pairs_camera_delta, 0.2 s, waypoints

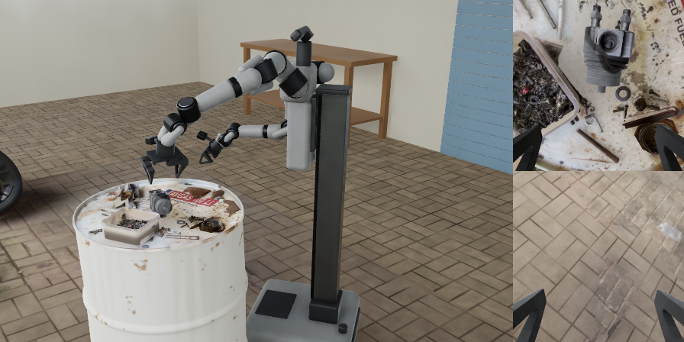R -259 -68 2752, -64 51 58, 28 -54 79, 89. L -296 21 1765, -13 84 53, 83 -19 52, 89. Base. Camera 794, 0 -94 -34

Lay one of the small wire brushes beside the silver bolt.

R: grip=-1 | L: position x=+0 y=+0 z=+0 | base forward=+10 left=-2 turn_left=-0.6
